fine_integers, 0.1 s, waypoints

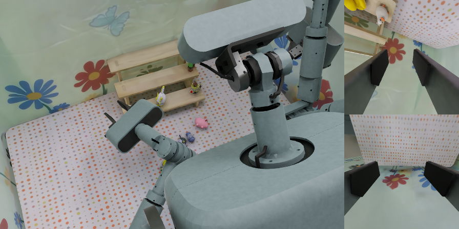R 400 -407 250, -3 -2 -100, 100 5 -4, 88. L 515 155 172, 82 25 -52, -39 90 -19, 47. Camera -35 187 1004, 48 -20 -85, -37 -93 0
39996,-40710,25027,-21513,-22708,574,8752,51504,15454,17214,-5381,20488,422,4691

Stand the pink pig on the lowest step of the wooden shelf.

39997,-40654,25024,-21501,-22711,562,8752,51733,17253,19345,-6145,20715,346,4623
